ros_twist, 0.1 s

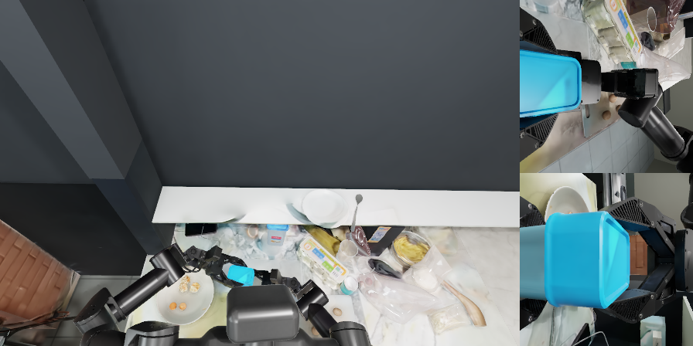R 331 72 105, 16 96 -24, 99 -16 1, 59. L 325 50 187, -14 -84 -52, -99 16 0, 69. Camera -53 10 1303, 65 -2 -76, 0 -100 3

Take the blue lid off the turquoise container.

right_twist: {linear: {x: 0.000, y: 0.000, z: 0.000}, angular: {x: 0.00, y: 0.00, z: 0.00}}
right_gripper: {position: 0.018}
left_twist: {linear: {x: 0.000, y: 0.004, z: 0.099}, angular: {x: 0.00, y: 0.00, z: 0.00}}
left_gripper: {position: 0.028}
